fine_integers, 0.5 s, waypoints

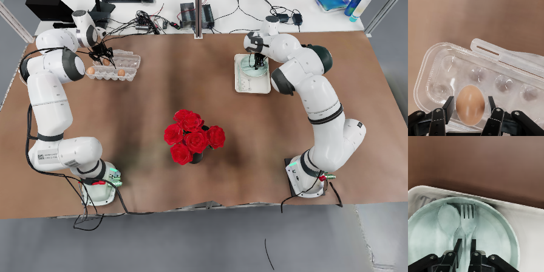R 679 -367 25, 0 0 -100, -99 -10 0, 18. L 743 601 28, 0 0 -100, 26 -97 1, 55. Camera -301 24 1160, 40 -3 -91, -4 -100 1
67917,-36721,2457,23300,-21027,-9,1802,74251,60091,2795,31092,4110,42,5530

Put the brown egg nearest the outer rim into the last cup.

67659,-36673,2530,23343,-20933,-66,14,74145,60168,2773,31144,4065,-11,4222
